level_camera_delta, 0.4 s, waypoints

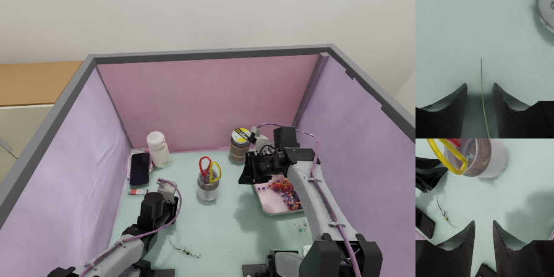R 112 618 370, -61 70 37, 78 48 39, 21. L -153 787 347, 22 59 78, 96 0 -27, 32. Camera 806, -1 74 67, 100 1 0

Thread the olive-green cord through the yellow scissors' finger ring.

R500500500500500501499 L499505497498500501498
